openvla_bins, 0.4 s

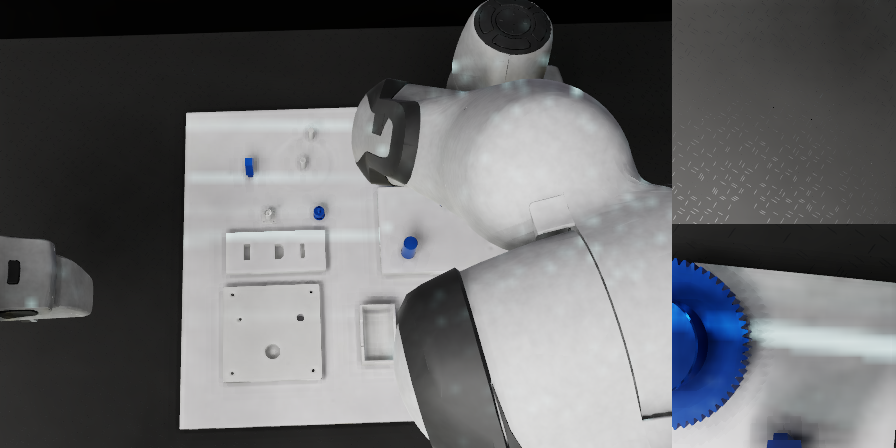R 158 -86 1061, 0 33 94, 99 -13 4, 11. L -333 89 893, 0 32 95, 100 -5 2, 33. Camera 1006, 0 -33 -95

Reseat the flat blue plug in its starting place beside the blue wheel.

128 128 128 129 129 130 97 128 128 128 128 128 128 109
